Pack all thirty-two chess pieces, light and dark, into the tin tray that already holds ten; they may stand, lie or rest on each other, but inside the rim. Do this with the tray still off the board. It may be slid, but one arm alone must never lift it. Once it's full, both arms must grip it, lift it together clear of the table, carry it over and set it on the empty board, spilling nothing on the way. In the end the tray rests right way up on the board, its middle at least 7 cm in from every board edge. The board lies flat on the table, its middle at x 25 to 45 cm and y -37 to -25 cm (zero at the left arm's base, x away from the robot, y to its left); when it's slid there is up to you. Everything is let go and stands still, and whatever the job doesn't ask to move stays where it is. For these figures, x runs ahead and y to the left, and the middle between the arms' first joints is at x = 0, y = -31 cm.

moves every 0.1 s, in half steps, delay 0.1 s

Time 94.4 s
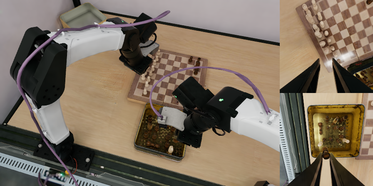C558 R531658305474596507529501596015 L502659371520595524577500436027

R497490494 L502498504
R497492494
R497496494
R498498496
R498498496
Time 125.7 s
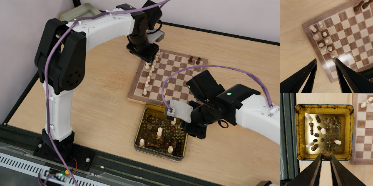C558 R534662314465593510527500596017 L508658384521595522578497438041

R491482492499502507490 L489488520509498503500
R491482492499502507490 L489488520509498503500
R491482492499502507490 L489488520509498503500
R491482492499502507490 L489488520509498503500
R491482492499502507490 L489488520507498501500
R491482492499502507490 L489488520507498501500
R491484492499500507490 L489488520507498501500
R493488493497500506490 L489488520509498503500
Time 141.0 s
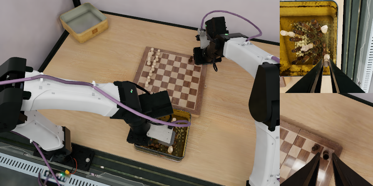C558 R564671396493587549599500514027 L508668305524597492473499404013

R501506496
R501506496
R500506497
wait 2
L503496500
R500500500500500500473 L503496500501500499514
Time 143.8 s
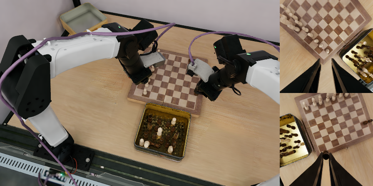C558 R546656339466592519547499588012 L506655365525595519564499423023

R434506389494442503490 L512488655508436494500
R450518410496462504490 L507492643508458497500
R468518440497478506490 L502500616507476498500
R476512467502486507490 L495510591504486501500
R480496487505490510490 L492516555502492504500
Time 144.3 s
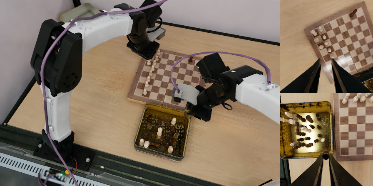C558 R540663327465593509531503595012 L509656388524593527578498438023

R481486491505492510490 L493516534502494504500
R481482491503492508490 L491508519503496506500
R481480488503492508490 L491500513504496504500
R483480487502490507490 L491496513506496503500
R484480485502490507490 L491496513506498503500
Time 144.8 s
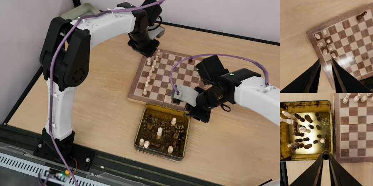C558 R540663328464593511531501595012 L510659391523594526579498439023

R484480485502490507490 L491496513506498503500
R484482485502492507490 L491496513506496503500
R484480485502492507490 L491496513506496503500
R484480485502492507490 L491496513506496503500
R485482484500490506490 L491496513506496503500
R485482484500490506490 L489496515506496503500
R485482484500492506490 L491496513506496503500
R485480484499492507490 L491496513504496501500
R485482484499492507490 L492496512
R485482484500492506490 L492496512
R485482484500492506490 L492496512
R485482484500492506490 L492496512
R485480484500492506490 L492496512
R485482484500492506490 L492496512
R487482485500492506490 L495496509
R490484488499494507490 L497496506
R491484486499494507490 L500496503
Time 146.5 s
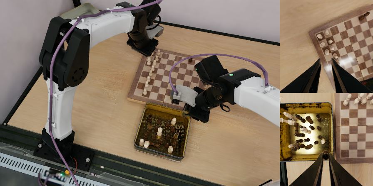C558 R539663327464593511530501595012 L508659392522594527580499440023

R491484486499494507490 L501496501
R491484486500494506490 L501496501
R491484486500494506490 L501496501
R491486486500494506490 L501496501
R491486486499494504490
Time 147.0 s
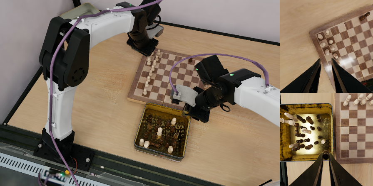C558 R539662327463592511530500595012 L508659392522594528580500440023

R491488486499494504490
R491488486499494504490
R491506489499494504490 L504512501
R491522489499494504490 L507526504
R493538490499494504490 L509542505
R490548493499494504490 L507558504
R489544498500494506490 L504570498496502504500
R487542499500494506490 L501570496495502506500
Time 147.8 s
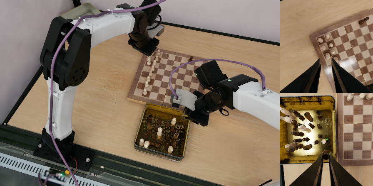C558 R540669326464593511530501595012 L510662394523592530580500440023

R487530499500494506490 L503556494496502504500
R487520499500494506490 L503544494
R489512498499494504490 L501536493
R491510495497494503490 L500534489494502503500
R494510492496494502490 L497532486493502505500
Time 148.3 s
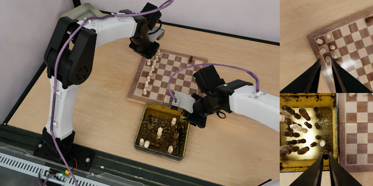C558 R539672327462592512530499595012 L511665396523592531580500440023

R493510490496494502490 L497532483493502505500
R495510490496494502490 L497532483492502506500
R495510490496494502490 L497532483492502506500
R494510489496494502490 L495530482492502506500
R494510489496494502490 L495528485493502505500
R494508489494494500490 L497526483493502505500
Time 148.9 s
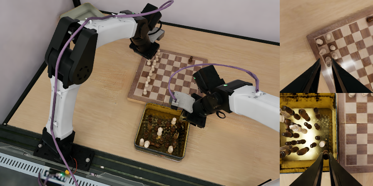C558 R539672327462592513530499595012 L511666396523592531580500440023

R497508489494494500490 L497526483493502505500
R495508490494494500490 L497526483493502505500
R497508489494494500490 L497526483493502505500
R497508489494494500490 L497526483493502505500
R495508490494494500490 L495524485493502505500
R497508489494494500490 L495520487494500503500
R497508489494496500490 L497512492
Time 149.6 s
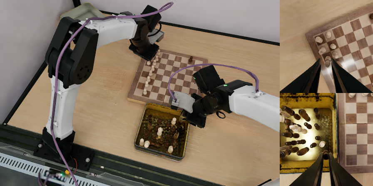C558 R539672327462591513530499595012 L510669395522593529580500440023

R495508490494494500490 L498506496
R497508489494494500490
R497508489494494500490
R497508489494496500490
R497508489494496500490
R497508489494496500490
R497508489494494500490
R497508489494494500490
R497508489494496500490
R495508490494496500490
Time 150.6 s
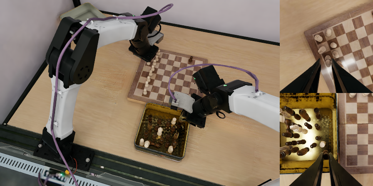C558 R538672327461591512530500596012 L510669394521593529580500440023

R498506490496496499514 L499502499500500500477
R497506492496496499510 L500502497500500500477
R498506490497496500509 L500500500500500500488
R500506492 L499500499500500500488
R500506492 L499500499500500500488
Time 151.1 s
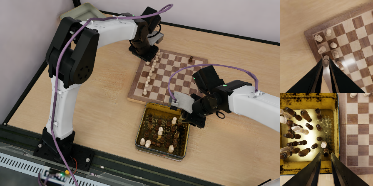C558 R538672327461591512529500596022 L510669394521593529580500440013

R500506492
R500492492 L498478496
R500476492 L497458494
R500446494 L492422479
R501416496 L487384464
R515392528501506501500 L486378421503512500490
R534384548504518504500 L486378386507524495490
R556414571504542504520 L483408351506544497490
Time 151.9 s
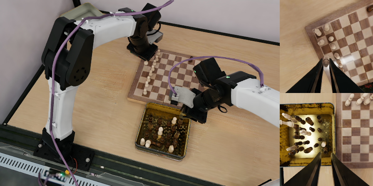C558 R538661331461591513531500595022 L508659386521594527578500438013

R575448583503564506520 L474448331501562501490
R577474590502578507513 L478474332499572504490
R578482605506586508500 L484484335497578503490
R567482628510592510500 L504482334499582501490
R561482643513596509500 L518478334499584499490
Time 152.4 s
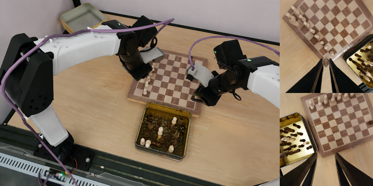C558 R553657348469590530571500571041 L504654352527595515544502410013

R543482654516598509500 L535480333499584499490
R531482657519598509500 L540484336496582502490
R520484658519594509500 L542488337496580502490
R514484658519588509500 L539490337494580503490
R507486648516564506500 L534490349494568503490
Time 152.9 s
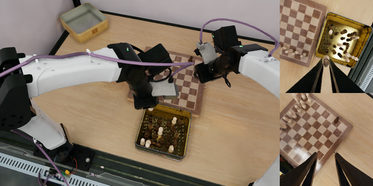C558 R558659373486588545595500530041 L513654325529596501498502400013

R502488633513540504500 L529492360494558500490
R501496605510524501500 L524504394494536500490
R503504579506514500500 L521518421496518499490
R506508546503510500500 L515526454496506499490
R508508529501508499500 L510528477
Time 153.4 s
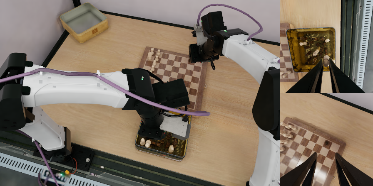C558 R556662393491586551599501516041 L517657303527596492471500404013

R508498515501506499500 L508516494
R508488515504506498500 L508504497
R508484515504506498500 L507496498
R506484514504506498500 L504496498
R506484514504506498500 L503496497
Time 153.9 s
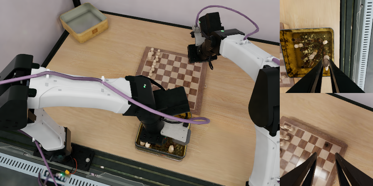C558 R556663393491586551599501515041 L518659303527596492472500404013

R506486511504506498500 L501496499
R509488511504506498500 L500496497
R509488511504506498500 L500496497
R509488511504506498500 L500496497
R506488511 L500496497
R506486511503504500500 L500496497
R506488511 L500496497
R505488510 L500496497
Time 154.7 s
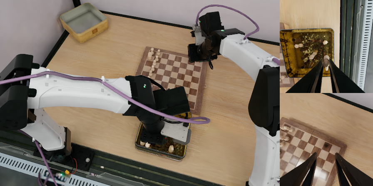C558 R556663394492585551599501515041 L518659303528596492473500404013

R505490507 L500496497
R503492506
R503492506
R503492506
R503492506
R503492506
R503492506
R504496504
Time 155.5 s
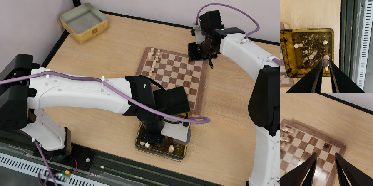C558 R556662394492585552599501514041 L518659303528596492473500404013

R504500501
R504502501
R504502501
R504502501
R504502501
R504500501
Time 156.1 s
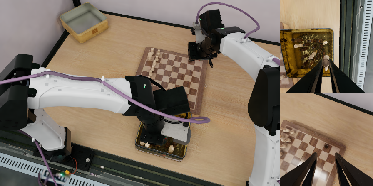C558 R556662394492585552599501514041 L518659303527596492473499404013

R504500501
R505516507 L504512501
R502530513 L507526501
R502544518 L509542503
R502548524 L509554503
R501538525506502500500 L509556503
R500528527508502500500 L509552503
R501518525508502500500 L509544503
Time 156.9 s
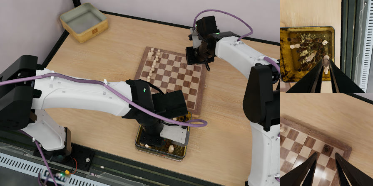C558 R556671396493587549599501514041 L518664303528596492473500404013

R501512523508502500500 L509538503
R501506517507502501500 L507530501
R502500515507502501500 L504526501
R502494513507500501500 L503524500
R500494511507500501500 L501524501
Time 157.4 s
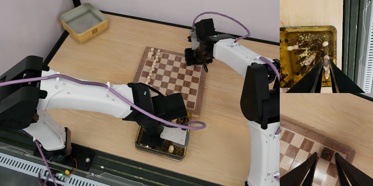C558 R556673397493586550599500513041 L518666303529595492473500404013

R502494510506500500500 L500524500
R502496510 L500524500
R502496510 L500524500
R502496510 L500524500
R503496508 L500524500
R503496508 L500524500
R502496510 L500524500
R502496510 L497522500
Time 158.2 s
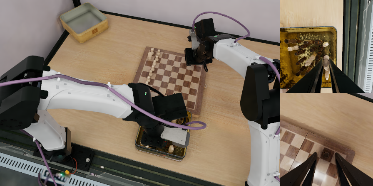C558 R556673398493586550599500513041 L519667303529595492473500404013

R502496510 L499512501
R503496508 L501502501
R502496510
R502496507
R502496507
R502496507
R502496507
R502496507
R502496507
R502496507
R502496507
R502496507
